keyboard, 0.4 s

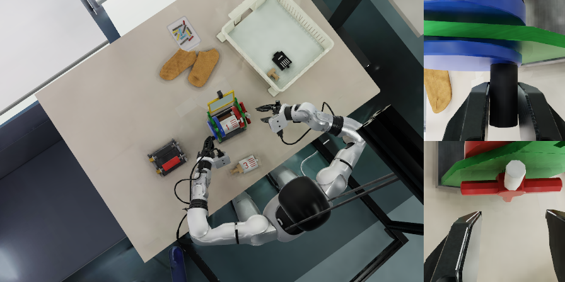R 174 1333 270, -77 63 9, -38 -56 74, 37. L -10 1404 188, 18 43 89, 24 85 -46, 16. Camera 1474, 0 99 13, 100 0 0

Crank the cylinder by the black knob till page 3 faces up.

R> d2 f17 s8 i14 j8 L> r15 s2 x5
